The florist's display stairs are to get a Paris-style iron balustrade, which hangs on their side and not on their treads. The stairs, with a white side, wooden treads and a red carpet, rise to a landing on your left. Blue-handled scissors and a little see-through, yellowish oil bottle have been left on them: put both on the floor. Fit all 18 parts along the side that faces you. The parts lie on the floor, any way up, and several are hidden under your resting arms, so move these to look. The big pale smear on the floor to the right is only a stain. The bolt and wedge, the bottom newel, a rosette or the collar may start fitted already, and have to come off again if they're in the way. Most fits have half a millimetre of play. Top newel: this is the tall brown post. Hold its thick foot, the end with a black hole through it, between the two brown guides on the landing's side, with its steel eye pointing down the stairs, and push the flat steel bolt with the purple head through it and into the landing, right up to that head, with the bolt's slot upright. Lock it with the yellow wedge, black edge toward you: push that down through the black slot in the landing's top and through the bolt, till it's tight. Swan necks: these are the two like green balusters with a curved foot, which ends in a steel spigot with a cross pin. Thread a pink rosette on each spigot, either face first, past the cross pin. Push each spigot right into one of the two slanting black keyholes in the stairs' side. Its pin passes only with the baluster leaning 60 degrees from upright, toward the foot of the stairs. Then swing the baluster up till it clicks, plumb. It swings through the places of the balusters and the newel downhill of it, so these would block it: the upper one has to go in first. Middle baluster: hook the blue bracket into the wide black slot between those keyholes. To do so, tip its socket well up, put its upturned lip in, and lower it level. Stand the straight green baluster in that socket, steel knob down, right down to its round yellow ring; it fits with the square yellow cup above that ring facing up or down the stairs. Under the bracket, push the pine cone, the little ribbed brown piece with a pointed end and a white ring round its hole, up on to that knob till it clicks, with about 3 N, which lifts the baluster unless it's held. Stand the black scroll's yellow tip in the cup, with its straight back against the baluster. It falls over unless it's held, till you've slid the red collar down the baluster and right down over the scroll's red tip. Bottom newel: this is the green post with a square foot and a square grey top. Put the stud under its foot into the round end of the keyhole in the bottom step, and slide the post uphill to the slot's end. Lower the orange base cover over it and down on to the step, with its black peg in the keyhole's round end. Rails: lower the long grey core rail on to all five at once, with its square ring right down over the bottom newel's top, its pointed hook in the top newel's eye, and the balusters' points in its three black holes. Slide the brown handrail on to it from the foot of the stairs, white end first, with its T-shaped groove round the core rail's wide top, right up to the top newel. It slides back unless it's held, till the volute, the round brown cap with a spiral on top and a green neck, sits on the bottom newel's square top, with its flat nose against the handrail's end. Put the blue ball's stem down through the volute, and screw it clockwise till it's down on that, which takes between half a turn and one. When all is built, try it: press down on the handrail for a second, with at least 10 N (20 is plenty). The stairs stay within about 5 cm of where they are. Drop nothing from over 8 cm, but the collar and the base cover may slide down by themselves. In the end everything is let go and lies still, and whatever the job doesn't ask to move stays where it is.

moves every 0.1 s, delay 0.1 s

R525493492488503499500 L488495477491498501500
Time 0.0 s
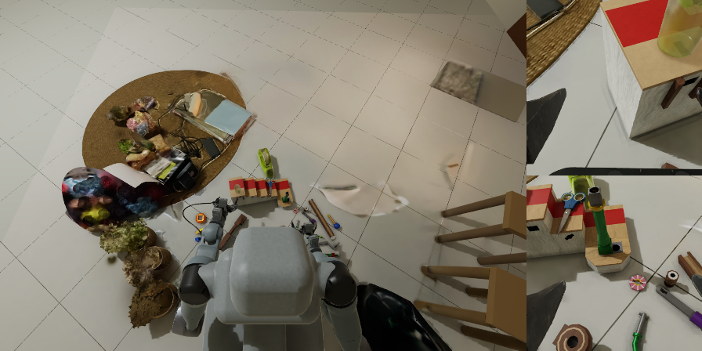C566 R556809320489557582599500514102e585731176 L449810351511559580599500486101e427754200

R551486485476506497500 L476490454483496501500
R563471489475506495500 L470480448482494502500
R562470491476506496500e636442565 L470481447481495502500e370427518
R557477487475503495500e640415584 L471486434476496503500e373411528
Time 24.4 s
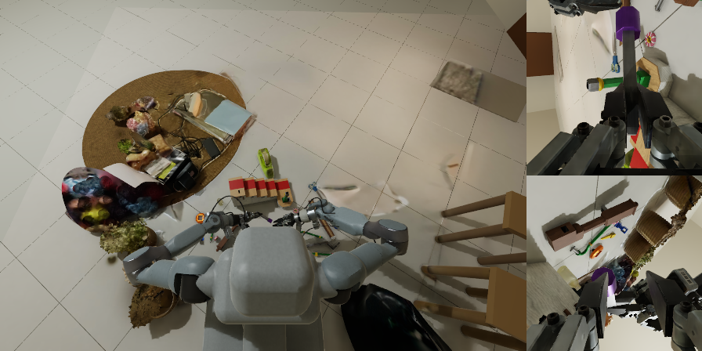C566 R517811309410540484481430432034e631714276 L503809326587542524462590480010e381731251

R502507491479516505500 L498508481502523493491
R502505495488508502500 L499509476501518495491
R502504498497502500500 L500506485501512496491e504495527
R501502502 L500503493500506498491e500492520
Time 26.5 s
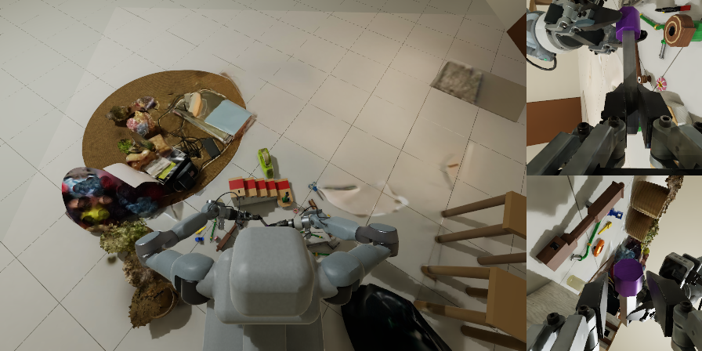C566 R507816306406532491476415454034e627723275 L503811318595532494468595496010e386734265

R500500500500500500466
R500500500500500500466
R500500500500500500478
R500501500500500500479
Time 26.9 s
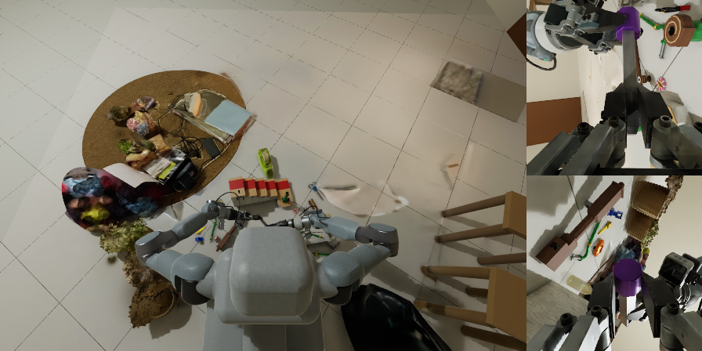C566 R506816306406532491476415454022e626723275 L503811319595532494468595496010e386734265

R500501500500500500479
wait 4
L500500499500500500514
L500500499500500500513
L501500500500500500511
hold
hold
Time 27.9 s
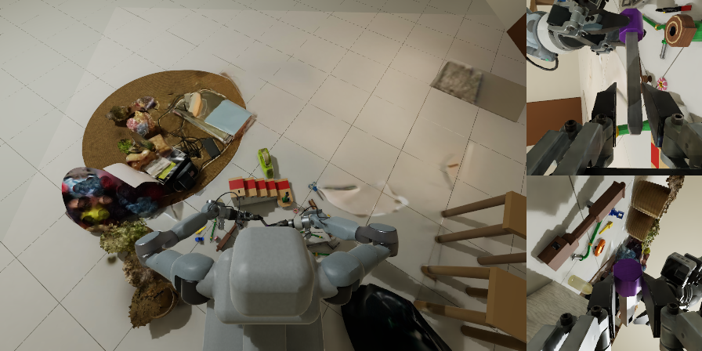C566 R507817306406532491476415454022e626723275 L503811318595532494468595496022e386733265

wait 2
L489497500
L478493501
L472492502
L474491503e486476508
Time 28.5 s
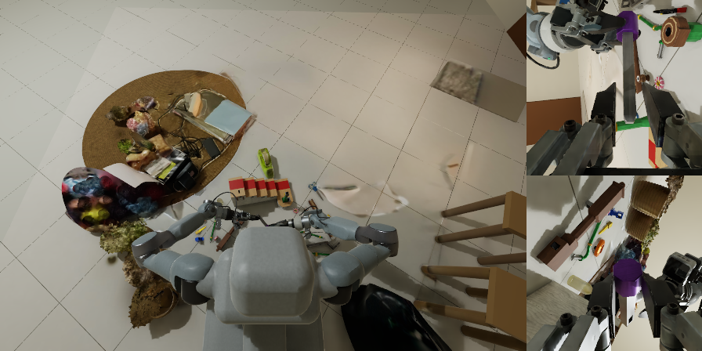C566 R507817306406532491476415454022e626723275 L496809318595532494468595495022e383730265

L485494503e491481510
L494500500
hold
hold
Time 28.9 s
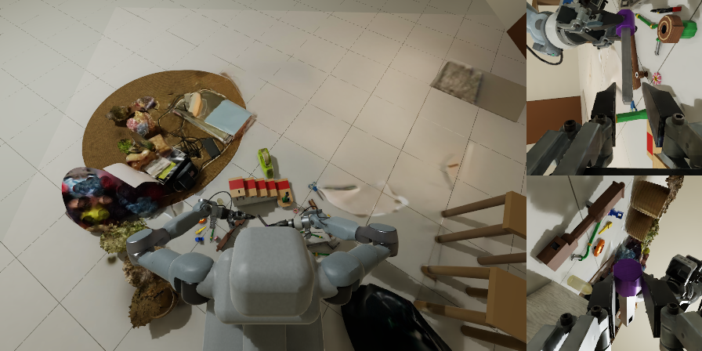C566 R507817306406532491476415454022e626723275 L492808319595532494468595496022e380725267

hold
hold
L486513495508503511523
L472527490515505522523
L468528488517506525515
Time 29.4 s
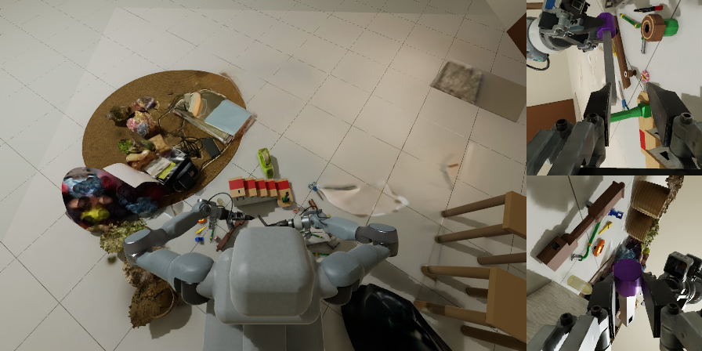C566 R507817306406532491476415454022e626723275 L485815318587548496452587508041e378721265

L472526486517507524500
L473526485517507523500e488478492
L472527483517506524500e491482492
L472528483516506524500
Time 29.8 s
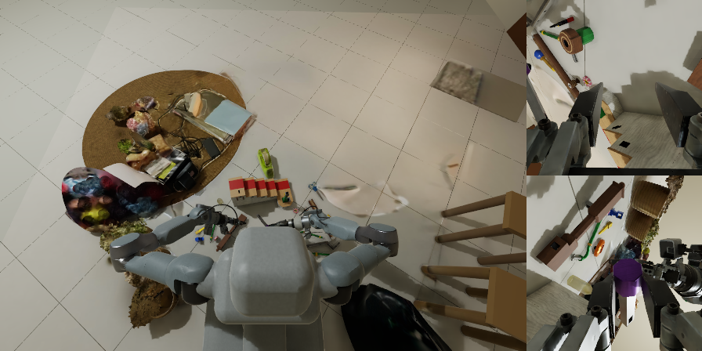C566 R507817306406532491476415454022e626723275 L471828314563577506426558533044e373713260

L474526483516507523500
L472528482516507524500
L472529482516506524500
L478525483513505520500
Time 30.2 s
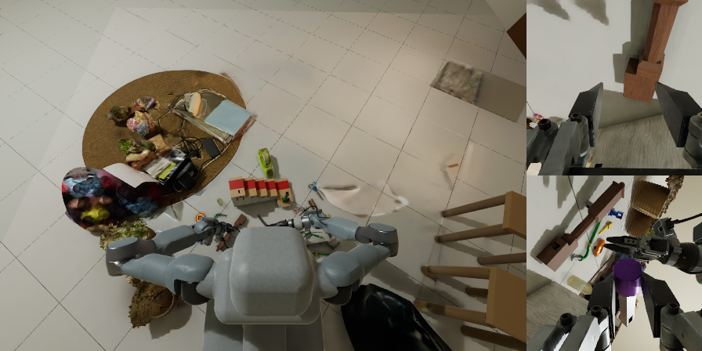C566 R507817306406532491476415454022e626723275 L457841310532591525415516551044e372713257

L484521483510504516500
L492512491505502508500
L500505493
hold
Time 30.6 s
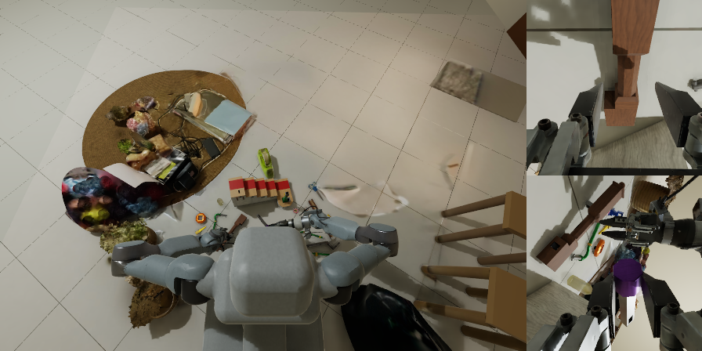C566 R507817306406532491476415454022e626723275 L453847305521592532416500555044e374717257

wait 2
L502511504
L504522508
L504525509
L502525508
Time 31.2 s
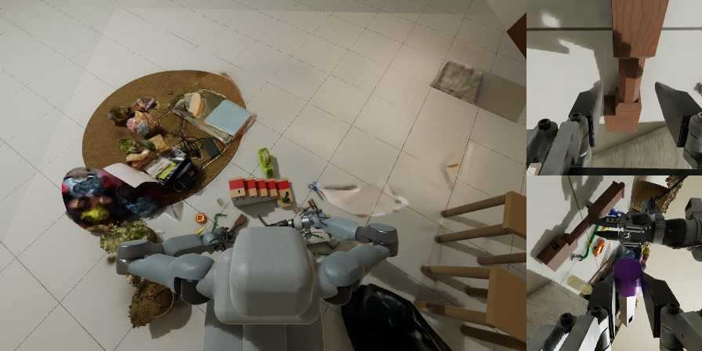C566 R507817306406532491476415454022e626723275 L455852308521592532416500555044e375720258

L502518505
L500512502
L499506500
L500503499
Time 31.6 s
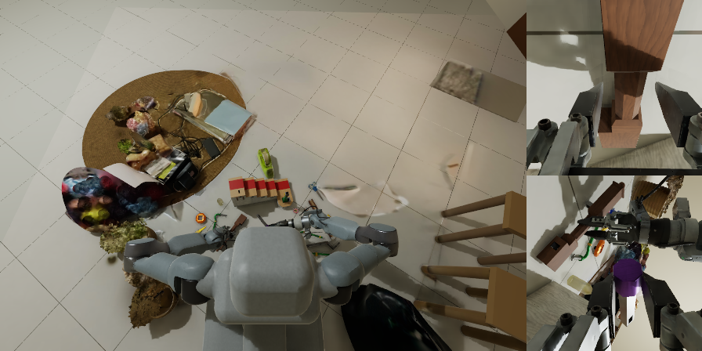C566 R507817306406532491476415454022e626723275 L455858310520592533416499554044e378725260

L501502498
L501501498
L501501498
L501501498
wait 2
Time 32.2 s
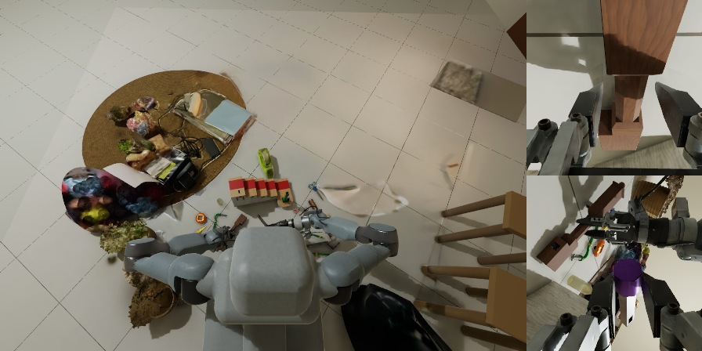C566 R507817306406532491476415454022e626723275 L456858310521592533416499554044e379725260

hold
L500500500500500500460
L500500500500500500460
L500500500500500500468
